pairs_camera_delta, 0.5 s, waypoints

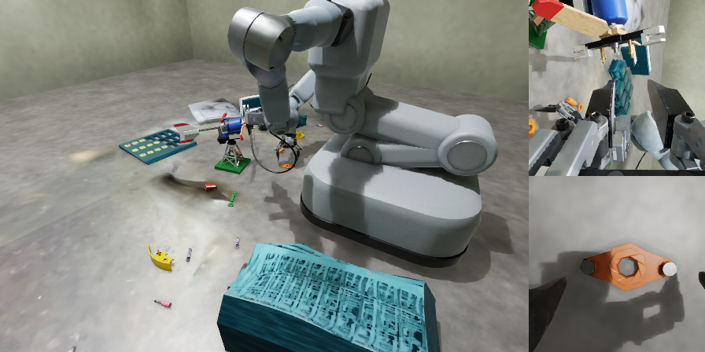R 128 -78 1490, 0 96 29, -100 3 -8, 100. L -29 -242 1153, -26 -19 95, 0 -98 -20, 26. Camera 770, 1 -84 -54

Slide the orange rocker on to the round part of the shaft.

R: position x=+1 y=+21 z=+8 rotation rx=+0.2 ry=+0.0 rz=-0.1 grip=+1 | L: position x=+0 y=+0 z=+0 grip=+1
